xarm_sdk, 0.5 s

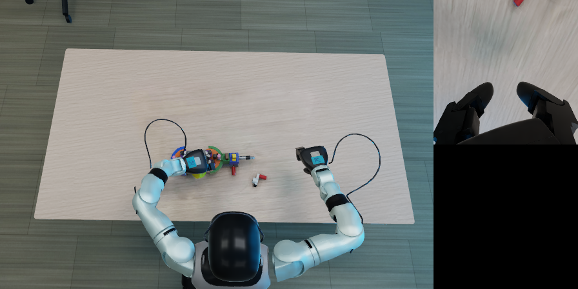R 323 -262 149, 1 1 -100, 90 44 2, 31, tips -11 63 126, -11 101 125, -47 42 56. L 302 119 83, 0 -3 -100, 9 -99 3, 56, tips 14 47 128, 16 113 132, 46 40 54. Camera 59 57 1200, 30 0 -95, 3 -100 1
right.set_servo_cartesian([322.9, -262.2, 149.2, 179.0, -0.3, 116.4])
right.set_gripper_position(271)
right.move_thumb(-11.4, 62.6, 126.4)
right.move_index(-11.1, 100.5, 124.5)
right.move_middle(-46.9, 42.3, 55.7)
left.set_servo_cartesian([302.1, 119.5, 82.6, 178.0, 0.2, 5.4])
left.set_gripper_position(505)
left.move_thumb(14.0, 47.2, 127.6)
left.move_index(15.6, 113.4, 132.1)
left.move_middle(45.8, 39.6, 54.2)

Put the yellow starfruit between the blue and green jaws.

right.set_servo_cartesian([322.9, -262.4, 149.3, 178.9, -0.3, 116.4])
right.set_gripper_position(318)
right.move_thumb(-11.4, 62.9, 126.4)
right.move_index(-10.9, 99.8, 124.3)
right.move_middle(-46.9, 42.3, 55.6)
left.set_servo_cartesian([300.6, 125.7, 65.9, 179.6, 0.4, 3.8])
left.set_gripper_position(118)
left.move_index(15.7, 113.6, 132.1)
